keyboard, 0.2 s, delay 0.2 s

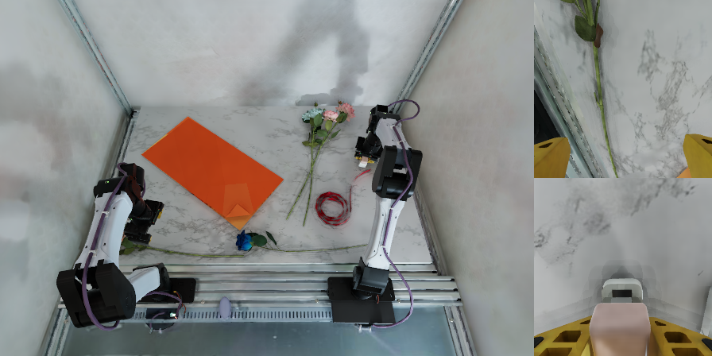R 388 942 649, 4 99 10, 94 0 -33, 26. L -341 842 322, 0 100 -1, 19 1 98, 69. Camera 967, 1 86 51, 100 -1 0

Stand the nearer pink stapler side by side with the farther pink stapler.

R> d1 w1 z13
